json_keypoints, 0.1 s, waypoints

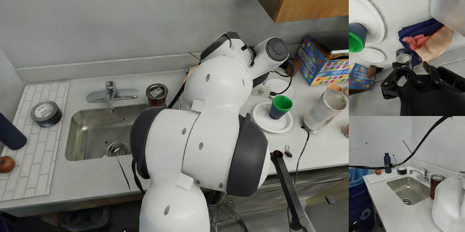R 581 -483 172, 56 -16 -81, 47 87 15, 52. Camera 15 -5 824, 56 -19 -80, -33 -94 0
{"arm": {"points": [514.5, -463.7, 269.7, 564.4, -515.0, 166.8, 598.4, -451.9, 177.3]}}

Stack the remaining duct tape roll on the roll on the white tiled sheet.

{"arm": {"points": [551.5, -527.5, 216.7, 594.9, -589.9, 117.1, 632.8, -528.8, 121.3]}}
